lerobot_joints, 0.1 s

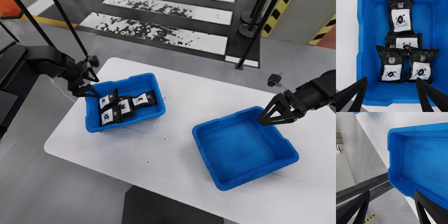R joints -15 57 28 -99 -107 1 85, 413 -259 201, -25 72 -65, 21 -61 -76, 67. L joints 41 -39 -30 57 40 -76 -56, 593 306 139, 11 -42 -90, -96 -27 1, 76. Torso joints 41. Base. Camera 217 24 600, 50 0 -87, 0 -100 0
{"right_j1.pos": -15.0, "right_j2.pos": 56.8, "right_j3.pos": 27.7, "right_j4.pos": -99.0, "right_j5.pos": -106.7, "right_j6.pos": 0.6, "right_j7.pos": 85.2, "right_grip.pos": 67, "left_j1.pos": 41.3, "left_j2.pos": -38.7, "left_j3.pos": -29.8, "left_j4.pos": 56.6, "left_j5.pos": 39.8, "left_j6.pos": -75.6, "left_j7.pos": -56.1, "left_grip.pos": 76, "t1.pos": 41.4, "forward.pos": 0.0, "left.pos": 0.0, "turn_left.pos": 0.0}

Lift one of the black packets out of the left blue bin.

{"right_j1.pos": -15.0, "right_j2.pos": 56.8, "right_j3.pos": 27.7, "right_j4.pos": -99.0, "right_j5.pos": -106.7, "right_j6.pos": 0.6, "right_j7.pos": 85.2, "right_grip.pos": 68, "left_j1.pos": 41.3, "left_j2.pos": -38.6, "left_j3.pos": -29.0, "left_j4.pos": 56.4, "left_j5.pos": 34.6, "left_j6.pos": -77.0, "left_j7.pos": -51.4, "left_grip.pos": 78, "t1.pos": 41.4, "forward.pos": 0.3, "left.pos": -0.1, "turn_left.pos": 0.0}
